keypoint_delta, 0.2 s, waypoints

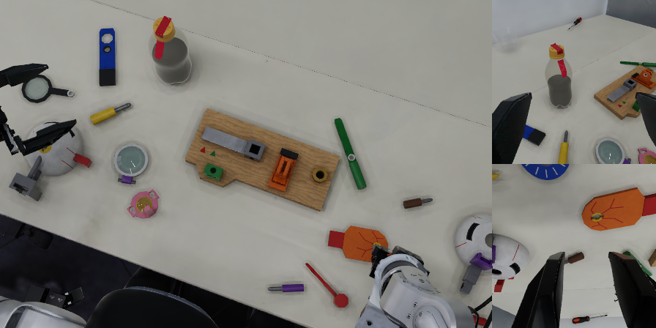R 207 861 91, 15 93 34, -90 -1 43, 32. L -249 743 286, 85 21 48, 49 -1 -87, 82. Camera 941, 0 97 26, 100 0 0

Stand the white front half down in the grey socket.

R542505490501505483494506489 L500500500500500500500500500
